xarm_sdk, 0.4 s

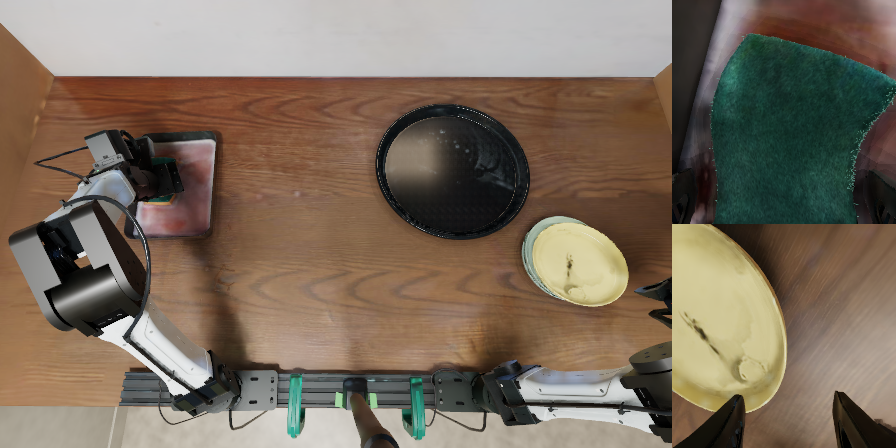R 157 -524 126, 20 12 -97, -85 -48 -23, 42. L 440 451 24, 45 13 -88, 28 -96 0, 80. Camera 63 35 789, 34 1 -94, 1 -100 0
right.set_servo_cartesian([156.9, -523.7, 126.0, -166.8, 0.3, -60.3])
right.set_gripper_position(393)
left.set_servo_cartesian([440.1, 451.4, 24.1, -179.8, -28.1, 16.1])
left.set_gripper_position(742)

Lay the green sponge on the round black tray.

right.set_servo_cartesian([156.8, -523.5, 125.8, -166.8, 0.3, -60.3])
right.set_gripper_position(406)
left.set_servo_cartesian([449.9, 449.5, 17.6, -180.3, -28.9, 15.7])
left.set_gripper_position(741)
